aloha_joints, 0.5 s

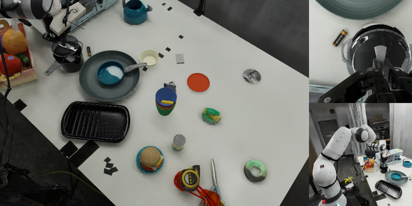R joints 5 45 10 -87 -9 133 -59, 689 158 136, 0 -1 -100, -98 22 0, 12. Camera 192 -431 929, 43 17 -88, 39 -92 1
[0.088, 0.793, 0.166, -1.519, -0.165, 2.315, -1.027, 0.13]

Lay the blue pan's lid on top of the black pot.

[0.087, 0.809, 0.160, -1.550, -0.168, 2.362, -1.031, 0.00]
